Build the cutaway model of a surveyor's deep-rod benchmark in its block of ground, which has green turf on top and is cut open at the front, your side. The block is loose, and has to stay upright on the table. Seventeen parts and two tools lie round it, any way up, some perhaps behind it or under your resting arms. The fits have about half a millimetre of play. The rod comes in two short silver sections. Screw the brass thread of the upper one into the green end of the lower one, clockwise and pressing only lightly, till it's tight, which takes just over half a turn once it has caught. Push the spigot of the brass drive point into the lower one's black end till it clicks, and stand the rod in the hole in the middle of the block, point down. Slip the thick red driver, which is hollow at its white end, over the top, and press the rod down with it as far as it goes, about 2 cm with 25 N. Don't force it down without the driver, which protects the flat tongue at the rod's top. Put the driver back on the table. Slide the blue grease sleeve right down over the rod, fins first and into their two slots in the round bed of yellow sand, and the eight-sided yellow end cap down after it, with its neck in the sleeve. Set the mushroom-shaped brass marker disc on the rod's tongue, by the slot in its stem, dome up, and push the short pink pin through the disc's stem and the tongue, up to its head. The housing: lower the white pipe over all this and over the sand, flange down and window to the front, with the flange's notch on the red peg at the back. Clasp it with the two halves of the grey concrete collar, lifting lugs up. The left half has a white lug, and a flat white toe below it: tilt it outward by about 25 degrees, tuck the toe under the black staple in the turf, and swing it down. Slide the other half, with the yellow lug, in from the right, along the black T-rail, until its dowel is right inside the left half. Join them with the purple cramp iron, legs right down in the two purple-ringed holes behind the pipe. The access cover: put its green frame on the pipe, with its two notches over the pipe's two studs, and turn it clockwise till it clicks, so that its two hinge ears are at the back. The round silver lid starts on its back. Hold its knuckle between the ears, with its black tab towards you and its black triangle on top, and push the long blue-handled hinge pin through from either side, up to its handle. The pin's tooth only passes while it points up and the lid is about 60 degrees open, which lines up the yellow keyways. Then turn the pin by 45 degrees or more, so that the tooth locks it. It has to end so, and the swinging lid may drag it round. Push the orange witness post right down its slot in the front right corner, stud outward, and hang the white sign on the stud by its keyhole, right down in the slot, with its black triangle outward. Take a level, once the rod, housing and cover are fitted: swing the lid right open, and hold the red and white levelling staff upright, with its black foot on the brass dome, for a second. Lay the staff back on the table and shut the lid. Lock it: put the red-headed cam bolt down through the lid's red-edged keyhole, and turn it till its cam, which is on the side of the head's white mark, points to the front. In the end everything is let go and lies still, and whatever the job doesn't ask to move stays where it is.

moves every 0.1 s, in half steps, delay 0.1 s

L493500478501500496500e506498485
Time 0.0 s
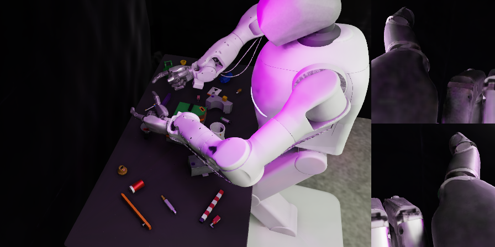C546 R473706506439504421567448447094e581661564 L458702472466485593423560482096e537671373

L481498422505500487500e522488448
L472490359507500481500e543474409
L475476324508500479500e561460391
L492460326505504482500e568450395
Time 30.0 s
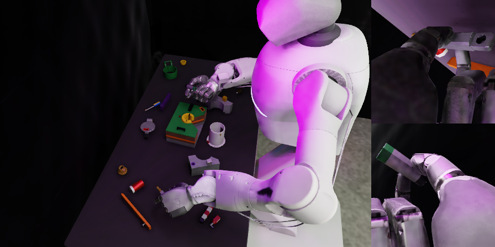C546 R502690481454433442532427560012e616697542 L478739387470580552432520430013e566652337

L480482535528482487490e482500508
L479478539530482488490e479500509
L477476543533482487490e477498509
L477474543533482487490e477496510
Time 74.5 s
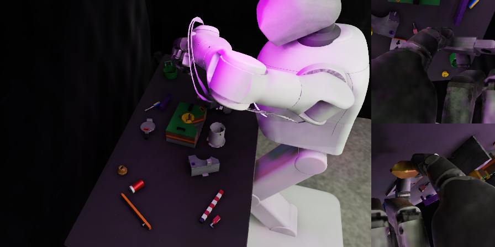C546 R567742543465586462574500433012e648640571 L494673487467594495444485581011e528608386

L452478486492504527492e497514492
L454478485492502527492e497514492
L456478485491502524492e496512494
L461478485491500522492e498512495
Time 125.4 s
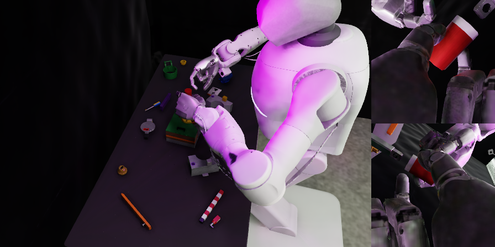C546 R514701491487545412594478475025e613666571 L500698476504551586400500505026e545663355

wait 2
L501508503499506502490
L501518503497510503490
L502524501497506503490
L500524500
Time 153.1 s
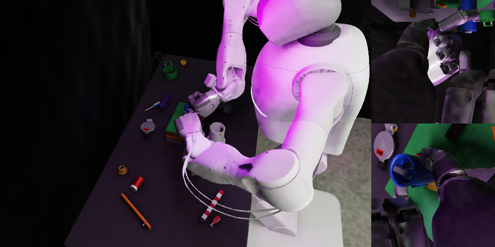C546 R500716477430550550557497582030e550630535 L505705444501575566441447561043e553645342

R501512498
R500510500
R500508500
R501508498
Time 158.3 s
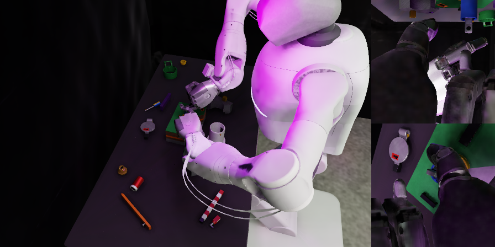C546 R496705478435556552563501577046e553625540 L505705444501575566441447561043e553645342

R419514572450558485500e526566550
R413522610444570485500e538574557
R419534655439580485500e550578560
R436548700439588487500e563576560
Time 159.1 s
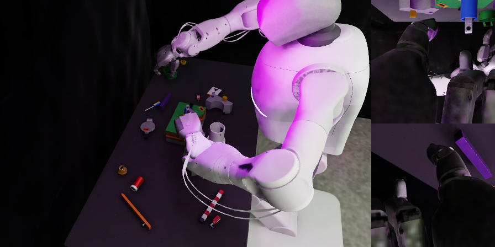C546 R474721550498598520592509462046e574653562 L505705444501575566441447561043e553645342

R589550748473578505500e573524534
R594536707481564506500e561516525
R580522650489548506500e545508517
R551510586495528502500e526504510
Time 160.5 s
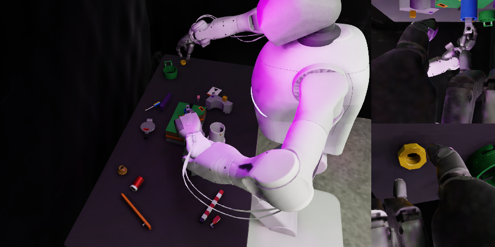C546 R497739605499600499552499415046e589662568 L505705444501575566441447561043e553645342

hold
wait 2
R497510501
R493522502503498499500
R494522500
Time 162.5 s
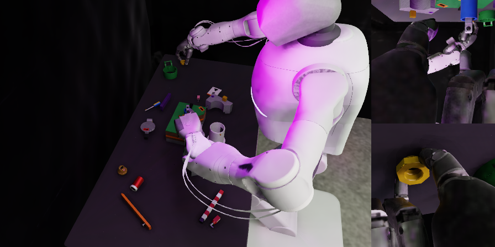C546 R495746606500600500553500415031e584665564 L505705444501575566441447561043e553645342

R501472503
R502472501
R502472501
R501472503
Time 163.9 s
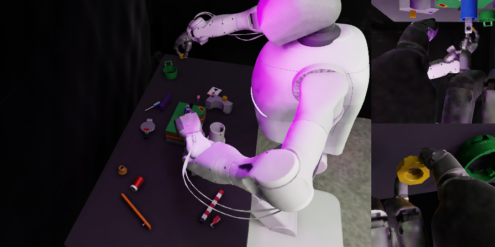C546 R491733600499600498559499419031e587660568 L505705444501575566441447561043e553645342

R387386230487408512490e454478485
R421360190489394511490e449470483
R469416317495438507490e470480489
R502416325500438504490e472478489
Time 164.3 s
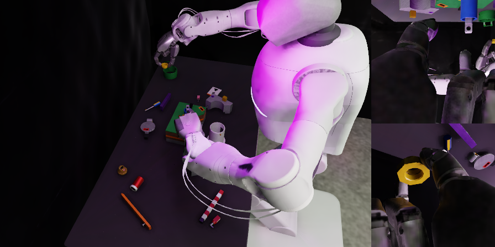C546 R472710547496599487595500470031e578655565 L505705444501575566441447561043e553645342

R536384259507410505490e460466482
R565380262509406505490e458462480
R574420340512430502490e471468487
R551454410507460503490e482480491
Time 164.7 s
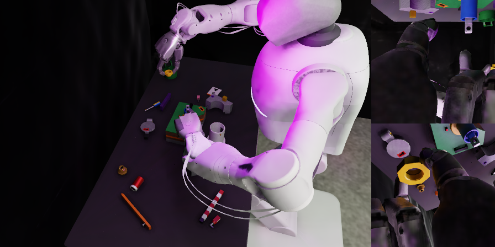C546 R482689503500600491596503529031e572649562 L505705444501575566441447561043e553645342

R520484469504486501490e494492498
R503498497
hold
hold
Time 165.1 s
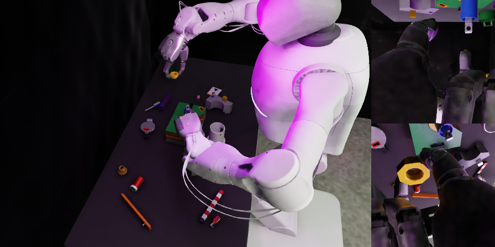C546 R486685496500600494592503540031e569648560 L505705444501575566441447561043e553645342

hold
R513528477502488501490e496508494
R547584426508464501490e487526482
R581620389509444499490e481538471
R575596411505452498490e486530475
R536540462503478499490e495514490
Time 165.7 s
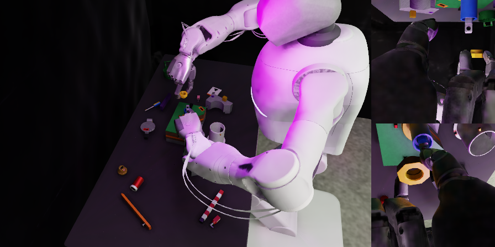C546 R497702480501600499577500564031e567652557 L505705444501575566441447561043e553645342

R507506494
hold
hold
hold
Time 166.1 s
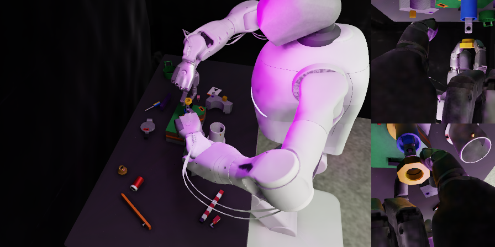C546 R500705478501600500573499568031e567653556 L505705444501575566441447561043e553645342

R501508498504500501490
R499516497506500502490
R501518498
R500518500
R498516499
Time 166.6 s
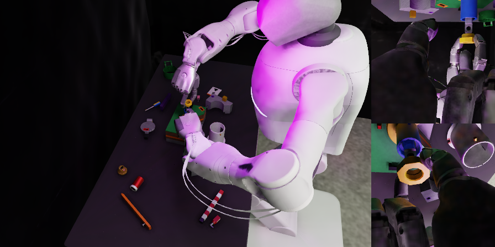C546 R500708478500600502573498568031e566654556 L505705444501575566441447561043e553645342

R498514499e497492501
R500514500e497490501
R500512500
R500512500
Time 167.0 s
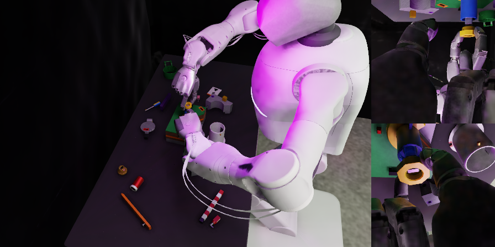C546 R500711478500600502573498568031e566653555 L505705444501575566441447561043e553645342

R498508499
R498506499
R500508500
R500508500
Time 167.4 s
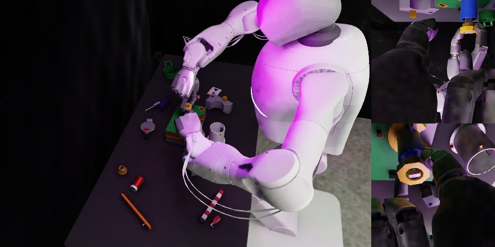C546 R500713478500600502573498568031e566654555 L505705444501575566441447561043e553645342

R498506499
R499506497
R501506498
R500506500e497492501
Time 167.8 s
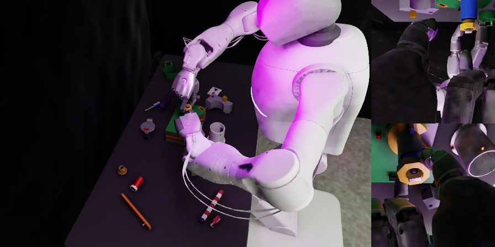C546 R500715477500600502573498568031e566654555 L505705444501575566441447561043e553645342

R500508500e497490501
R498506499
R498506499
R500506500
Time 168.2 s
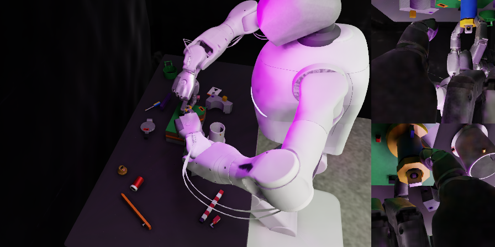C546 R499716478500600502573498568031e565653555 L505705444501575566441447561043e553645342

R500508500
R498508499
R500504500
hold
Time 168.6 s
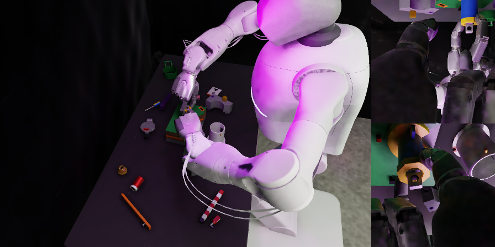C546 R499717477500600502573499568031e565654554 L505705444501575566441447561043e553645342

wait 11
R500504500502500501514
R502504501502500501506
R501502503502500501521
R500500500500500500515
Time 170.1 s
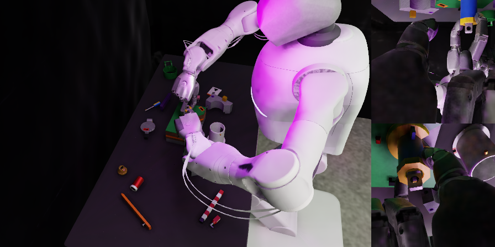C546 R500718477500600503573499568037e565654554 L505705444501575566441447561043e553645342

R500500500500500500509
hold
R499494502 L500500500500500500492
R499490502 L500500500500500500492
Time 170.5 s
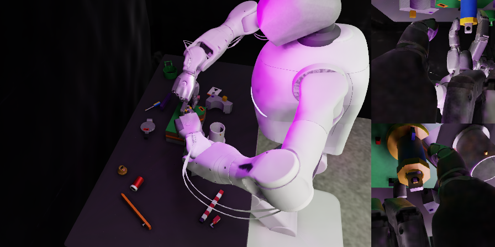C546 R500717477500600503573498568047e565654555 L505705444501575566441447561042e553645342

R499488502
R502490501
R502492501
R501492503
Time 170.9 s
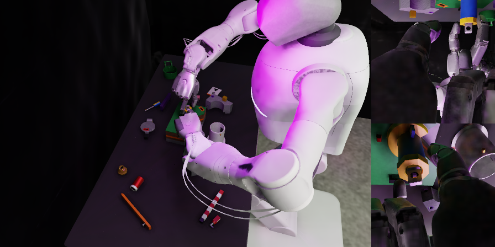C546 R500715478500600503573498568047e566653555 L505705444501575566441447561037e553645342

R499492502
R499492502
R502492501
R502492501
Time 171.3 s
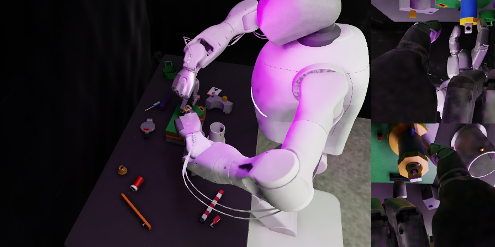C546 R500714478499600503573498568047e566652555 L505705444501575566441447561037e553645342

R499494502
R499494502
R502492501
R502492501
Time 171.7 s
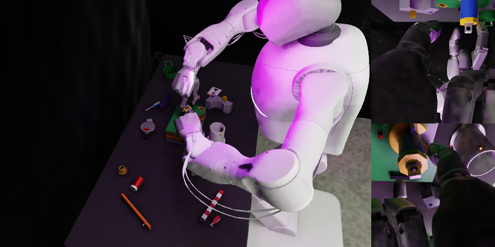C546 R500712478499600503573498568047e566652556 L505705444501575566441447561037e553645342

R499492502e499486504
R500496500e497486501
hold
hold
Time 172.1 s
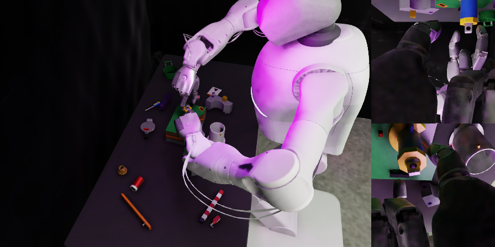C546 R500711479500600503573498568047e566650556 L505705444501575566441447561037e553645342

hold
L490506498499496497500e497500503
L461520496494486493500e486504510
L422536492489472485500e472506522
L390552486484460479500e460510532
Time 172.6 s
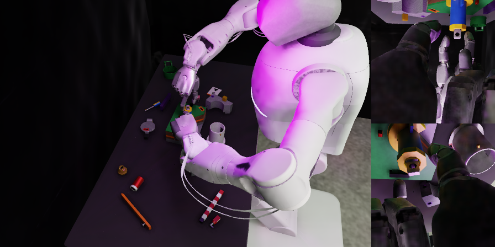C546 R500711478500600503573498568047e566650556 L498708443499577564434451558037e551645344

L370564476479450477500e452512542
L359572466476444474500e447512550
L356572456474440473500e446512558
L365568451471438474500e445512565
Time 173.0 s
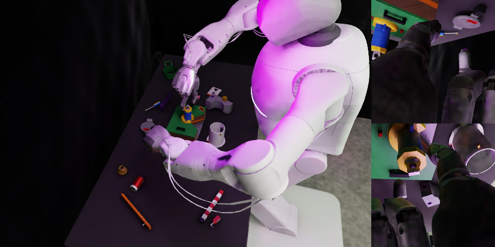C546 R500711478500600503573498568047e566650556 L469722436492587548409474532037e541648353

L380560445471438476500e450510569
L398546446473440477500e457508569
L420534452476446480500e462508567
L440522460479454483500e470506561
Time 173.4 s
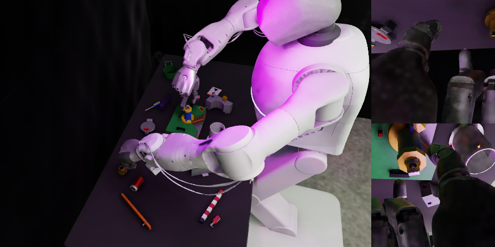C546 R500711478500600503573498568047e566650556 L444734424492597524401494490037e531650367

L458512469482464485500e476504553
L474506479487474489500e485502539
L487502489493484495500e491502522
L497502497499494497500e497500507
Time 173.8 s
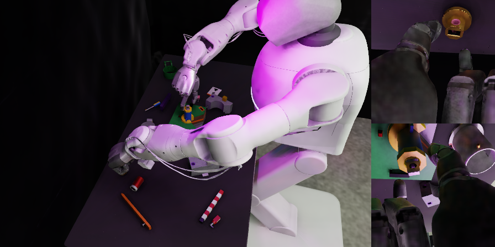C546 R500711478500600503573498568047e566650556 L436736417496599511406500466037e526651377

hold
hold
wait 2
L497510503492502499500
L495520507483502500500
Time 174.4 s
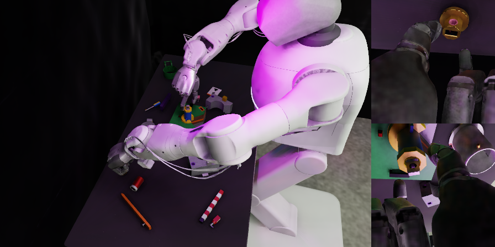C546 R500711478500600503573498568047e566650556 L435737417497600509406500465037e526651379

L497518507487502499500
L496516505
L497518503496500500500
L499516504
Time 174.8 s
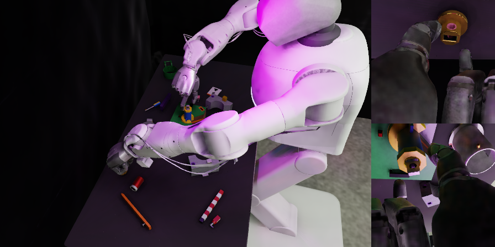C546 R500711478500600503573498568047e566650556 L435740418497600503406499465037e525653384

L497514503
L497514503
L498514506
L497510503
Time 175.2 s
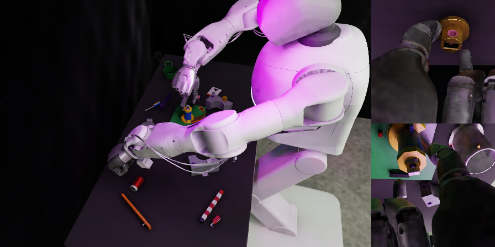C546 R500711478500600503573498568047e566650556 L434743419497600501406498465037e525655387

L499504502500500500490
L500500500500500500490
L500500500500500500494
hold
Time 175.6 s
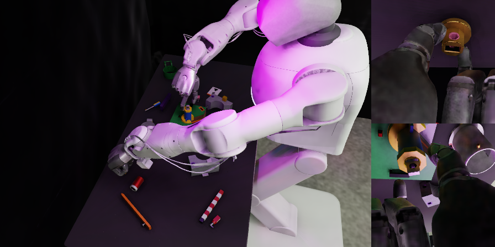C546 R500711478500600503573498568047e566650556 L434744419498600501406498466026e525656388

L500500500500500500476
L500500500500500500477e496492505
L500500500500500500482
L500500500500500500482
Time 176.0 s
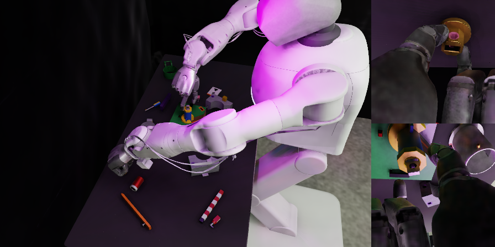C546 R500711478500600503573498568047e566650556 L434744419498600501406498466021e524655388

L500500500500500500482
L501488498
L500476500
L497470497
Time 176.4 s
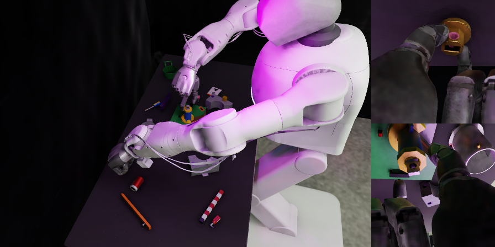C546 R500711478500600503573498568047e566650556 L434743419498600501406498466021e524654387

L499472497
L499482497
L501494498
hold
